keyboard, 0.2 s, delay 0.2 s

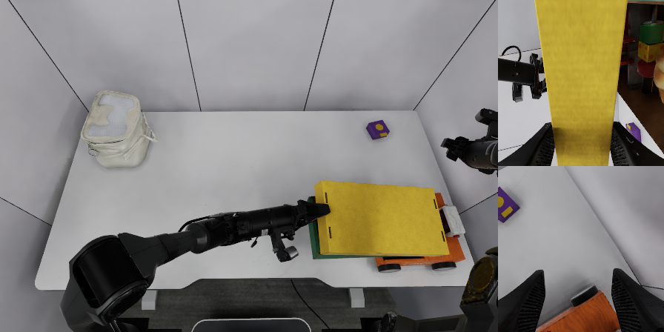R 523 626 380, 24 83 49, 88 2 -47, 49. L 163 650 240, 96 16 22, -19 98 11, 42. Camera 856, 0 87 49, 100 0 0

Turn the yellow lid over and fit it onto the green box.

L> f1 x5
